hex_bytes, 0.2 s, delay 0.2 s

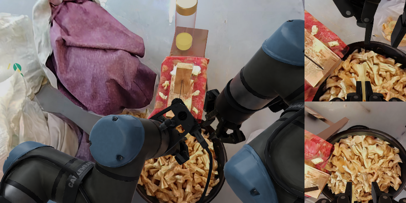R 107 555 187, -24 97 -8, 35 1 -94, 32. L 32 585 174, 38 89 26, 49 4 -87, 8. Camera 1058, -7 90 44, 100 8 0

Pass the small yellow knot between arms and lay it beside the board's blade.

8E480475380080080008A86D6F681E99F8D25F2FFF
